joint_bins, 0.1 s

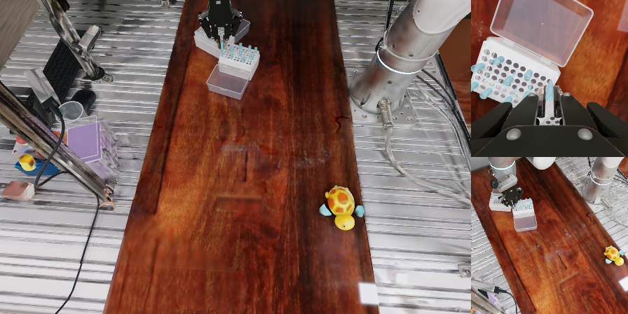R joints -17 -18 19 124 -10 50 -90, 494 -88 105, -1 0 -100, 99 16 -1, 9. Camera 399 597 691, 4 -45 -89, -100 -7 0

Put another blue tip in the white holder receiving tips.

127 131 129 127 129 125 127 0
